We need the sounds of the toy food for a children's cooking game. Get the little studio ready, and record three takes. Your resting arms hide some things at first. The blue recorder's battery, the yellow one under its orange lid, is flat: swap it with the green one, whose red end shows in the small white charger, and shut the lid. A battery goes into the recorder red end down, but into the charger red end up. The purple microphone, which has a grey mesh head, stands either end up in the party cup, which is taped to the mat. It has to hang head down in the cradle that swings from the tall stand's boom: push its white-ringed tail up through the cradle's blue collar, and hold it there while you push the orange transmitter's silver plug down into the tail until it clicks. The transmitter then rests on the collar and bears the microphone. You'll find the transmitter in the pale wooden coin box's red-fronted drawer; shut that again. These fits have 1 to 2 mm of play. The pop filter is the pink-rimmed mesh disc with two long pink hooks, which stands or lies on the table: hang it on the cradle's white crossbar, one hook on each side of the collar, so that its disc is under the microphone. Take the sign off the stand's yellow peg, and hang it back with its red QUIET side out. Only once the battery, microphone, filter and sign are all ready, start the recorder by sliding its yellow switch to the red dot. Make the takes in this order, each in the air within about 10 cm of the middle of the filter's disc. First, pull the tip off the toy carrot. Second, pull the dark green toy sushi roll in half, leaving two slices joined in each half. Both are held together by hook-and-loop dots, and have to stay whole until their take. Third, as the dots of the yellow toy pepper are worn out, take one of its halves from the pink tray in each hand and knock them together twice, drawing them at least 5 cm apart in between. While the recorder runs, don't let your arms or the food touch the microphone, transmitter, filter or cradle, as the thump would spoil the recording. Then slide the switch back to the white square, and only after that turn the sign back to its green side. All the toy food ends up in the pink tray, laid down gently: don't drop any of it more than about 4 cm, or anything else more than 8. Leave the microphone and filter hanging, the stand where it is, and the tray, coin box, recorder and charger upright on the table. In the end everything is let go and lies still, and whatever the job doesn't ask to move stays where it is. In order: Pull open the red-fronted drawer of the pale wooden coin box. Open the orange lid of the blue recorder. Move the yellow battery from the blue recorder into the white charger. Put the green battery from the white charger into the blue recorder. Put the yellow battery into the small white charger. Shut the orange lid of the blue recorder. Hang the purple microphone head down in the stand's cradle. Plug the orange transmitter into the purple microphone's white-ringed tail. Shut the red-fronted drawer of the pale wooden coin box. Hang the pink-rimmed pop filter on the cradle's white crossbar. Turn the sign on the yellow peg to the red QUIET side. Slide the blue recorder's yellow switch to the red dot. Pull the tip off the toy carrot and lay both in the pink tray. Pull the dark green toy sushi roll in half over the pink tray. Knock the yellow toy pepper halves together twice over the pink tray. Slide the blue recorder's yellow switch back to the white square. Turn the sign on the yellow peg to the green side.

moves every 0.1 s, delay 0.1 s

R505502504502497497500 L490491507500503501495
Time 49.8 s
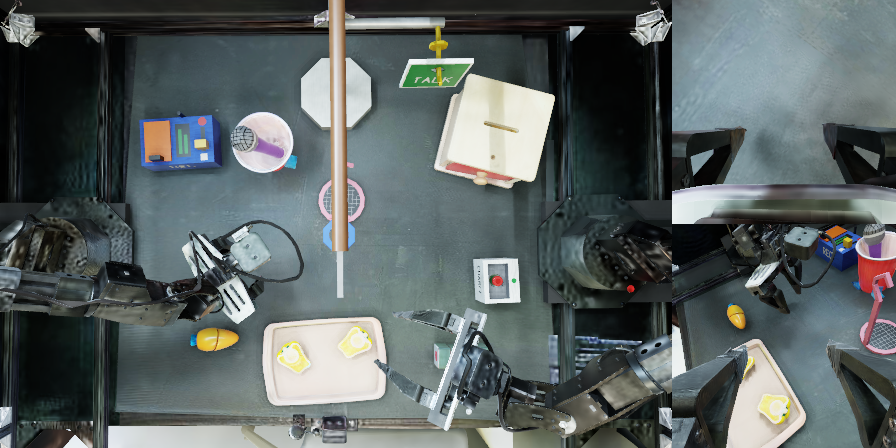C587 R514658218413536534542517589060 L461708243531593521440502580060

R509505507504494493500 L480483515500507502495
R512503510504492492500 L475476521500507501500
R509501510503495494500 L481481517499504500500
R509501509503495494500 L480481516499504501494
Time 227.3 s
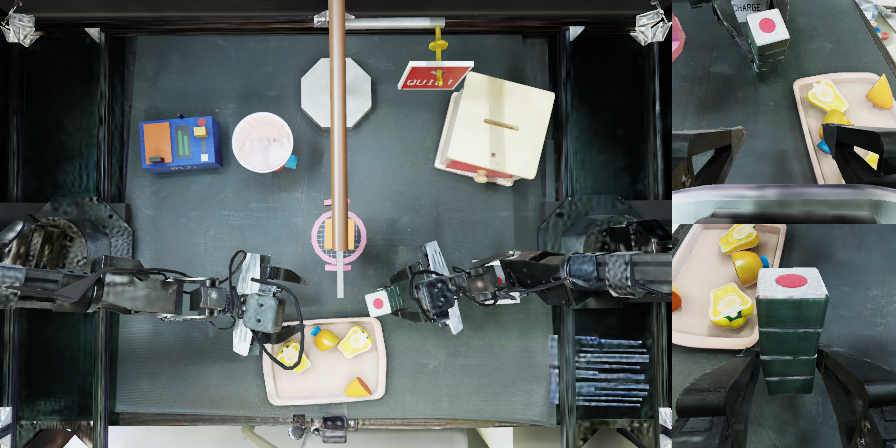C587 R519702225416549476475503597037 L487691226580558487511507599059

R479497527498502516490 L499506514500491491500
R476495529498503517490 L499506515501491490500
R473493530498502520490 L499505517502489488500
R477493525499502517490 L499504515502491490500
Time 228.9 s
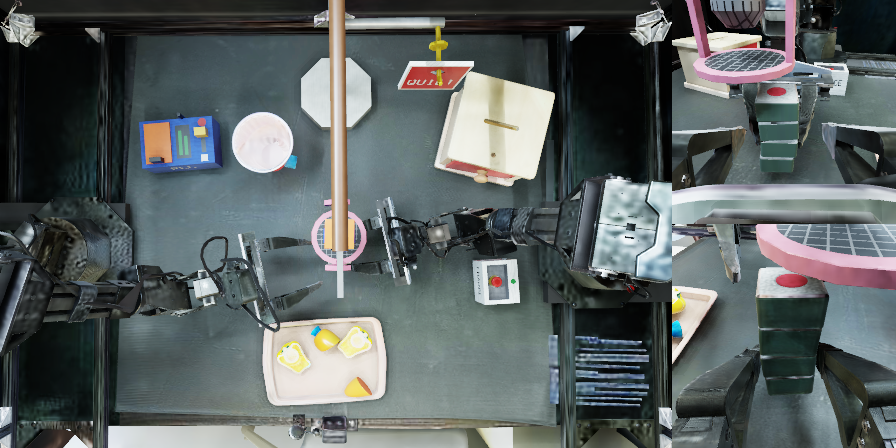C587 R499702244404519481480497598037 L492690243596519521478500598059

R497492498 L506505504
R498493499 L506505504
R498494500 L506504505
R499496500 L504503504
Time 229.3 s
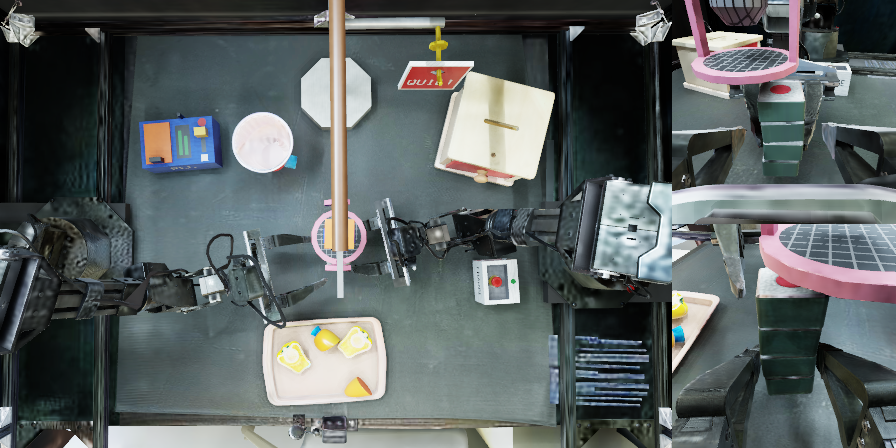C587 R498701244403517480480498598037 L494691244596519521478500598059

R499498500 L501503502
L500503501
L500503501
L500503501
L500502502
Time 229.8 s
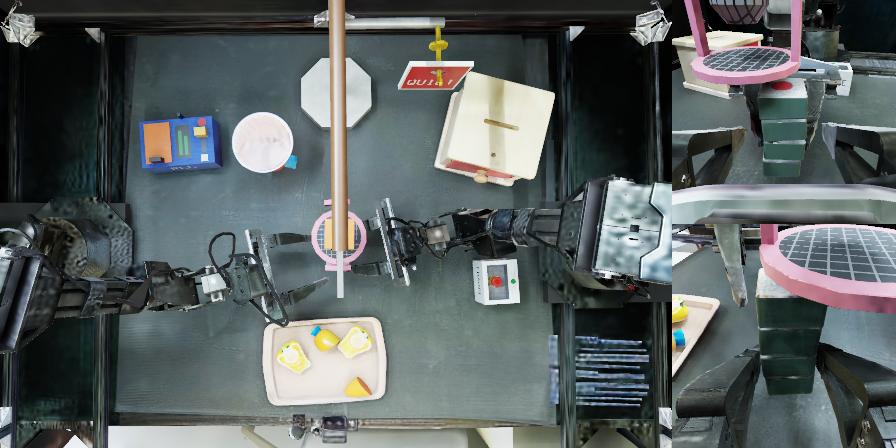C587 R498700244403516480480498598037 L495691245596519521478500598059

L501501502
L500501501
L500500500
hold
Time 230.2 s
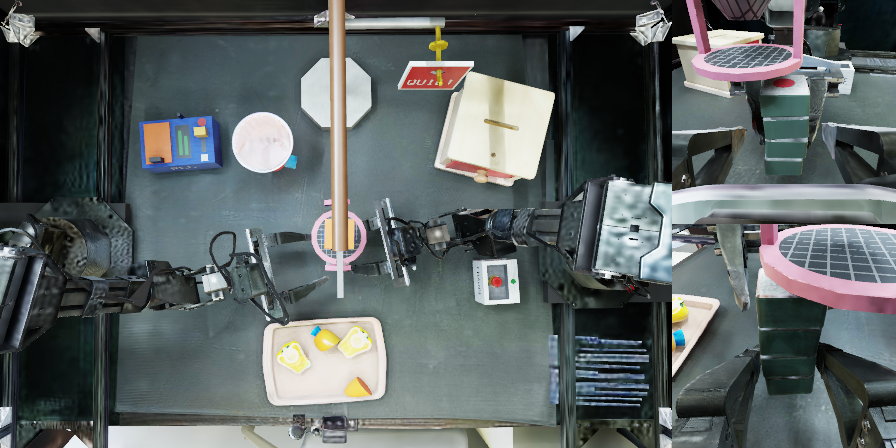C587 R498700244403516480480498598037 L495692245596519521478500598059

hold
L509501501500500499500
L518503502
L521504505
L520504506
